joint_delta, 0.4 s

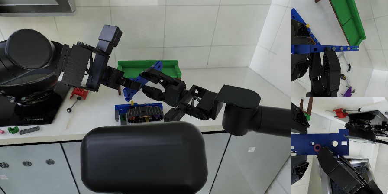R joints -101 -66 99 -130 9 15 -4, 526 -18 239, 64 77 2, -14 9 99, 44. L joints -125 50 -90 -114 137 44 37, 488 19 247, 63 -51 -58, -64 -77 -2, 16. Camera -67 20 562, 83 -7 -55, -8 -100 0

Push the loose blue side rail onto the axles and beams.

R501500501500504501498512 L500500500500500499500484
